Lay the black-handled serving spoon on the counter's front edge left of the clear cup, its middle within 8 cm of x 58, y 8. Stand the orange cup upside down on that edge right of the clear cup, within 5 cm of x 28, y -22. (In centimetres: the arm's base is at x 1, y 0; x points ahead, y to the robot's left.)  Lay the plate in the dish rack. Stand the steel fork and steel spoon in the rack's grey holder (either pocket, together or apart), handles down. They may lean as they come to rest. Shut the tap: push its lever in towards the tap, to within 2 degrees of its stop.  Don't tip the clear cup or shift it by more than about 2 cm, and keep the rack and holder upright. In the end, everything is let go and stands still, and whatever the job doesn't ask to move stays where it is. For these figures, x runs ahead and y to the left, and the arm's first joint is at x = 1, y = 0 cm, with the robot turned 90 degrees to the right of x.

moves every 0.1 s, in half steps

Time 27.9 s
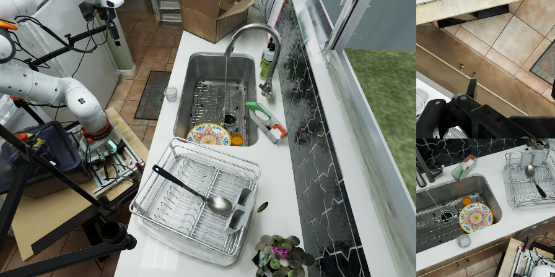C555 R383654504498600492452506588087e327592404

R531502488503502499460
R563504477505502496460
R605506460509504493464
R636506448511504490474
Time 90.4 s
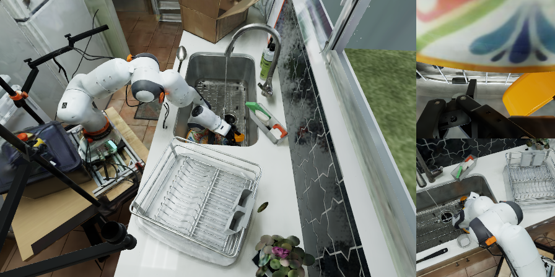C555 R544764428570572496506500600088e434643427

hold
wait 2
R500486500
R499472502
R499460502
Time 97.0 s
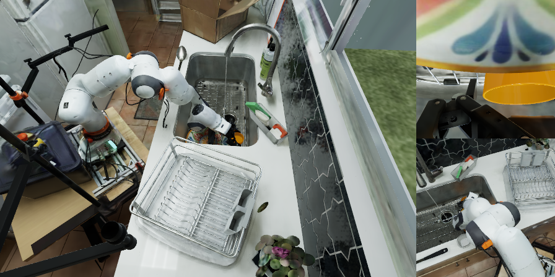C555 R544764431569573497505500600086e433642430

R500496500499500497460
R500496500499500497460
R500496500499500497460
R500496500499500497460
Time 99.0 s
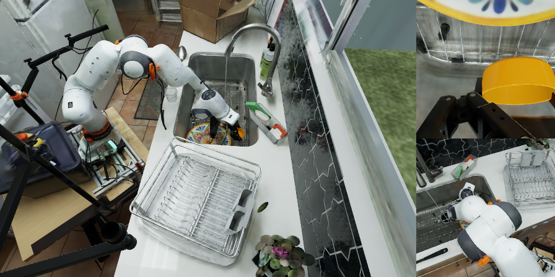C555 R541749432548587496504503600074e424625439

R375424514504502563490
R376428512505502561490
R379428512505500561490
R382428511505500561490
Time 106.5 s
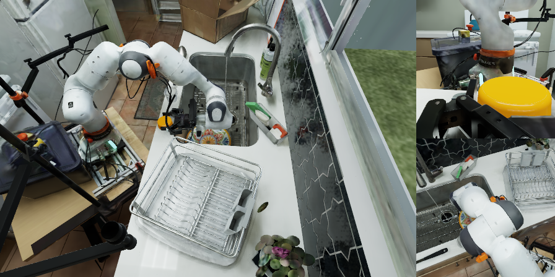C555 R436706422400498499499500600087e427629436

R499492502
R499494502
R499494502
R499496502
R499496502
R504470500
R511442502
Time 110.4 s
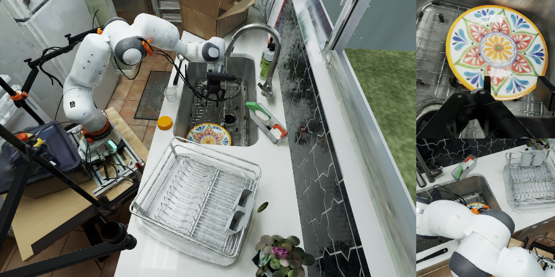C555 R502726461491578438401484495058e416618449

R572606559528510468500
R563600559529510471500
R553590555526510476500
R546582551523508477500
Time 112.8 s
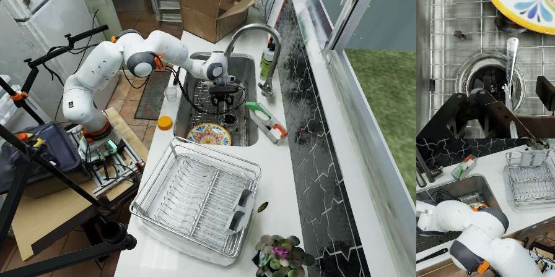C555 R519751476509592463401513508058e424630447

hold
R502496501
R502496501
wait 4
R506514517499504506462
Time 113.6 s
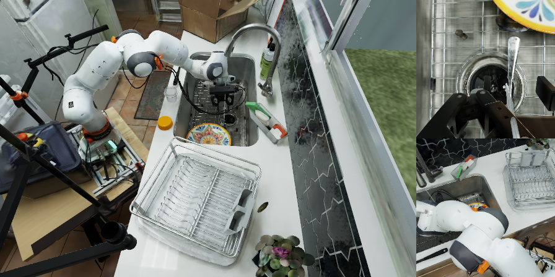C555 R520751477510592463401514508056e424630448

R509530531501510510462
R508532530500510512466
R505544531501512514476
R502546527501510514487
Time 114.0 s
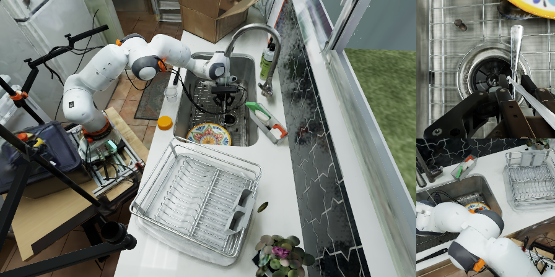C555 R522755480507592462401512511021e426636450

R501536522502510513500
R499534513501506510500
R495530509501504510500
R492528505501504510500
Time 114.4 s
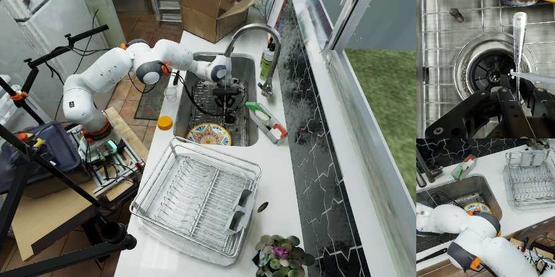C555 R523760482505593462401511513020e428643451

R491520504499504509500
R489518503499504509500
R489518503500502507500
R487518502500502507500
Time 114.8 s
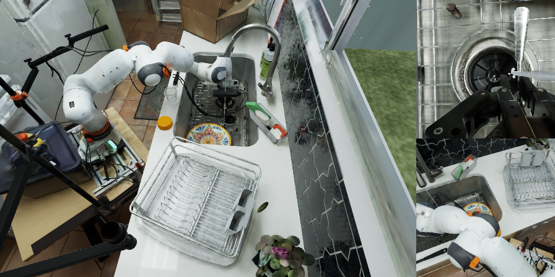C555 R523763482505593462401510513020e429646452

R488520500500502507500
R490516501500502507500
R492510502500502507500
R492508502500502507500
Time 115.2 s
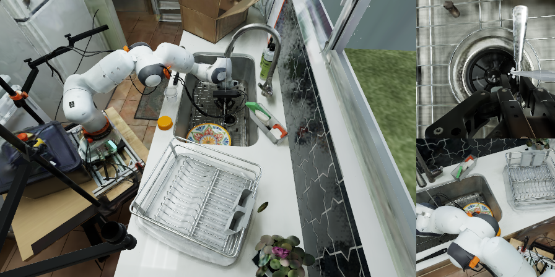C555 R523764483504593462401510513020e429647452

R490508501500502507500
R488508500500502507500
R488508500500502507500
R487508499500502507500
R487508499500502507500
R487508499500502507500
R487508499500502507500
R487508499500502507500
R487508499500502507500
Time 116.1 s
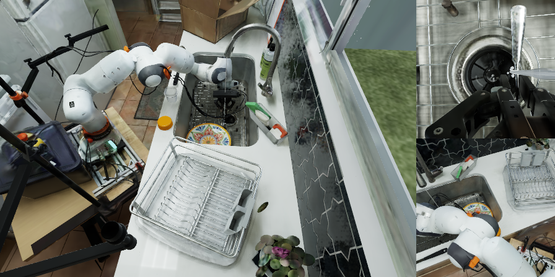C555 R522765483503593463401509514020e429647452

R492506498
hold
hold
hold
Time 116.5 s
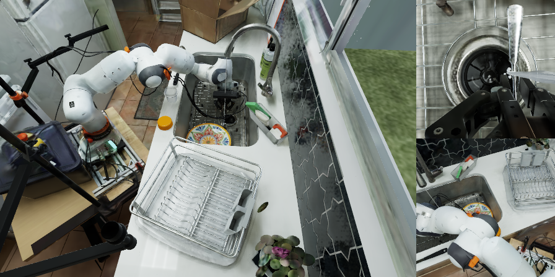C555 R521766483501593463401507514020e429648452

hold
hold
hold
R500498500500500500480
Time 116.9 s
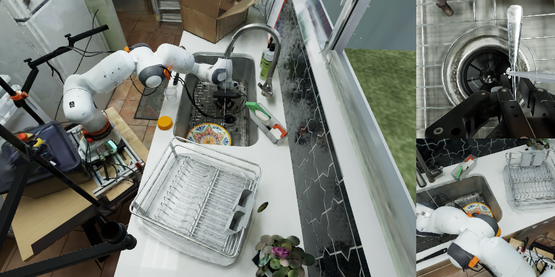C555 R521766483501593463401507514018e429648452

R500498500500500500480
R501498498500500500483
R501498498500500500494
R503498499498500499495
R503498499498500499495
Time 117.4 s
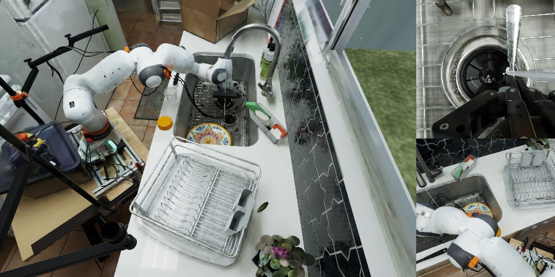C555 R521765483501593463401507514005e429648452

hold
hold
R504498498
R502498497
hold
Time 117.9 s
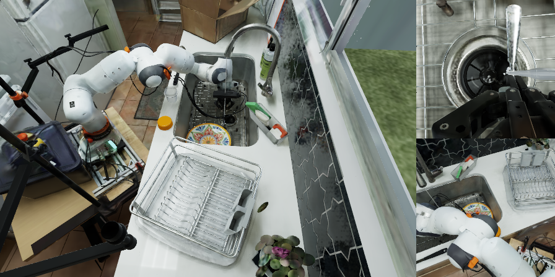C555 R521765483501593462401507514005e429648453

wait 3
R500466500
R498432499
R484400492502508492495
R465376488504516486495
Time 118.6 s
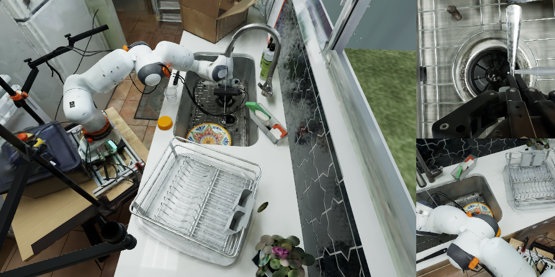C555 R523759483503593462402509515005e428644452

R436368478505528475495
R414370469507534469495
R400374461508538463495
R392378451509538461495
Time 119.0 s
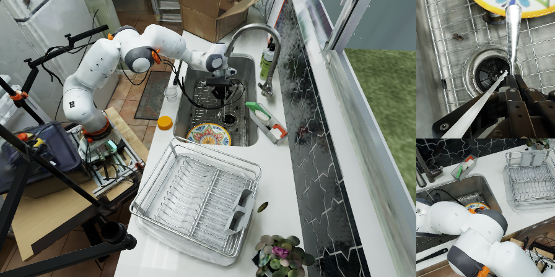C555 R517740482509593464408522533005e420624449

R389380448507538460495
R388380449507538457495
R391380449505538456495
R395382449505538456495
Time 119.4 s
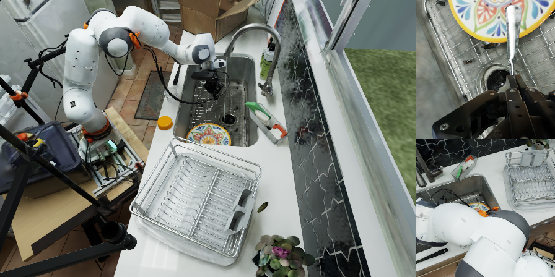C555 R506723476519591463423537551005e405606445

R403384444507538457495
R411384438507536457495
R423384426505536456495
R432386420505536456495
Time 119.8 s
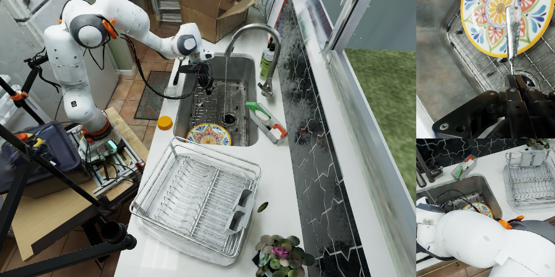C555 R497706468529587459444550566005e389594439

R439386410503538460495
R444386403500538461495
R452386392498538461495
R459386385497540463495
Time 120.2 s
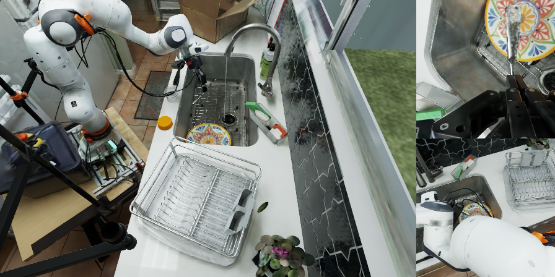C555 R493689455535581453469557576005e375588432

R468388378497540463495
R473388374494540464495
R478390373494538464495
R481394372494538464495
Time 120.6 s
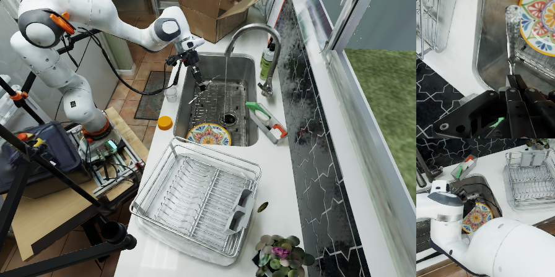C555 R491671437536574444496561579005e365585426

R485402370494538464495
R488410367494538466495
R494422366494536466495
R501430366494534466495
